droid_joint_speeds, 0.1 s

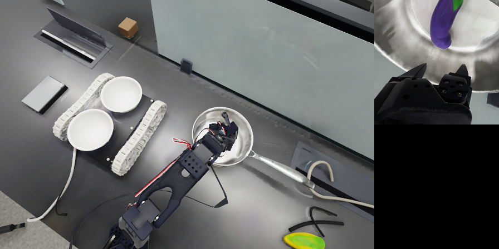R joints 12 22 -25 54 32 1, 364 -65 82, 64 -11 -76, -23 92 -33, 43. Camera 146 -48 577, 32 15 -93, 52 -85 4

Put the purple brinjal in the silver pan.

[0.11, -1.32, 0.58, 0.74, -0.19, -0.01, 0.56]
